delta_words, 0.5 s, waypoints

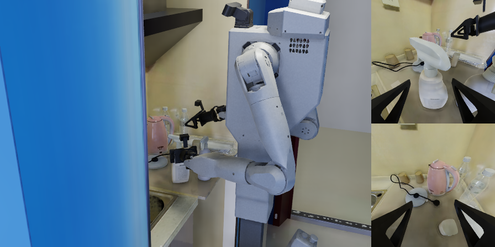R 25 748 2076, -85 38 37, 41 1 91, 89. L -26 807 1795, -28 20 94, 96 0 28, 89. Camera 984, 0 34 94, 100 0 0

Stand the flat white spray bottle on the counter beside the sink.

R right 0 tipaway 0 L left 7 down 5 away 20 ccw 1 close 56
